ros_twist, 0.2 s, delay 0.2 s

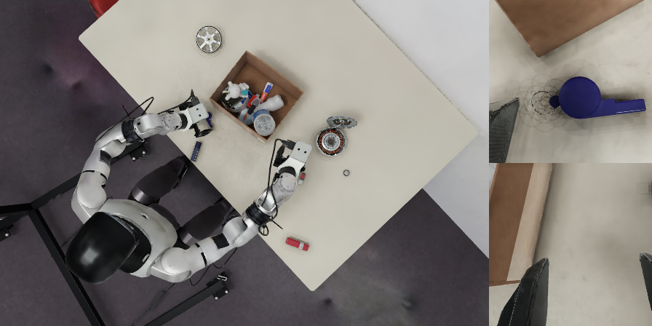R 454 -213 108, 70 23 -68, 23 -97 -9, 57. L 379 75 35, 53 -35 -77, -54 -84 1, 82. Camera 295 -150 1186, 4 3 -100, 60 -80 0

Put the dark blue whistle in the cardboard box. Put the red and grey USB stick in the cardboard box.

right_twist: {linear: {x: -0.043, y: -0.068, z: -0.047}, angular: {x: -0.05, y: 0.07, z: 0.01}}
right_gripper: {position: 0.057}
left_twist: {linear: {x: 0.004, y: -0.002, z: -0.014}, angular: {x: 0.00, y: 0.00, z: 0.00}}
left_gripper: {position: 0.082}
